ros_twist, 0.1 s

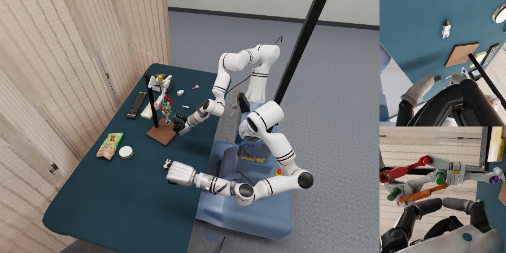R 413 43 199, 93 -36 4, 2 -6 -100, 0, tips 15 98 107, 5 107 145, -8 77 94, -25 82 78, -43 76 77. L 297 375 229, 30 -62 -73, 91 -4 41, 25, tips 19 95 116, 44 117 141, 34 76 79, 51 74 70, 61 81 51. Camera 133 785 1053, 15 -63 -76, -97 -24 0

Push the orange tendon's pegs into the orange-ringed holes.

right_twist: {linear: {x: 0.067, y: -0.028, z: 0.004}, angular: {x: 0.00, y: 0.00, z: 0.00}}
right_gripper: {position: 0.000}
right_thumb: {thumb_x: 0.000, thumb_y: 0.000, thumb_z: 0.000}
right_index: {index_x: 0.000, index_y: 0.000, index_z: 0.000}
right_middle: {middle_x: 0.000, middle_y: 0.000, middle_z: 0.000}
right_ring: {ring_x: 0.000, ring_y: 0.000, ring_z: 0.000}
right_little: {little_x: 0.000, little_y: 0.000, little_z: 0.000}
left_twist: {linear: {x: 0.000, y: 0.000, z: 0.000}, angular: {x: 0.00, y: 0.00, z: 0.00}}
left_gripper: {position: 0.030}
left_thumb: {thumb_x: 0.000, thumb_y: 0.000, thumb_z: 0.000}
left_index: {index_x: 0.000, index_y: 0.000, index_z: 0.000}
left_middle: {middle_x: 0.000, middle_y: 0.000, middle_z: 0.000}
left_ring: {ring_x: 0.000, ring_y: 0.000, ring_z: 0.000}
left_little: {little_x: 0.000, little_y: 0.000, little_z: 0.000}
